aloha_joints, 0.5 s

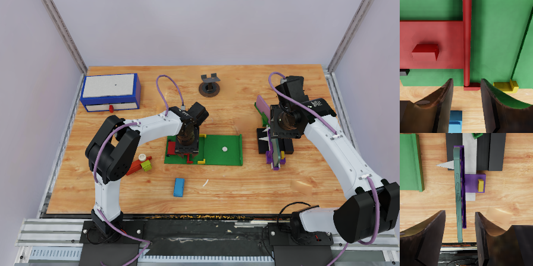R joints 17 74 71 -59 9 17, 270 -238 190, 48 -2 -88, -3 -100 1, 35. L joints -40 112 76 -44 -7 -38, 281 66 28, 21 -2 -98, -3 -100 1, 30. Camera -196 -4 958, 52 2 -85, 1 -100 -2
[-0.706, 1.955, 1.324, -0.760, -0.130, -0.662, 0.33, 0.300, 1.294, 1.231, -1.032, 0.163, 0.293, 0.39]

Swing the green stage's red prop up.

[-0.706, 1.979, 1.313, -0.727, -0.136, -0.659, 0.32, 0.300, 1.294, 1.231, -1.032, 0.162, 0.293, 0.40]
